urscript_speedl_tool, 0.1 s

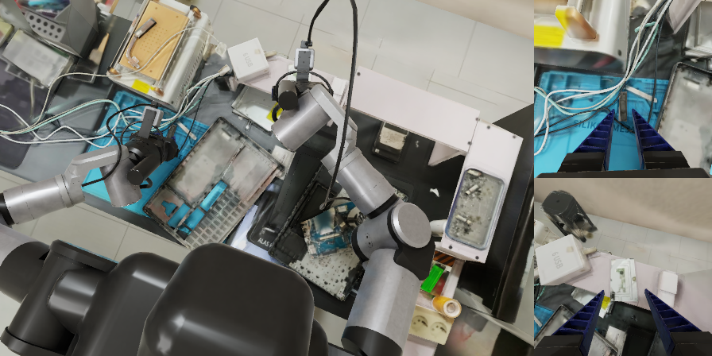R 82 968 357, 2 81 58, 100 0 -5, 75. L -275 1086 260, 15 83 54, 96 0 -28, 34. Camera 1123, 0 99 13, 100 0 0

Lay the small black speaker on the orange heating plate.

speedl(in_tool([-0.002, -0.003, -0.012, 0.00, 0.00, 0.00]), a=5) # right
rq_move(69) # right
speedl(in_tool([0.000, 0.000, 0.000, 0.00, 0.00, 0.00]), a=5) # left
rq_move(171) # left
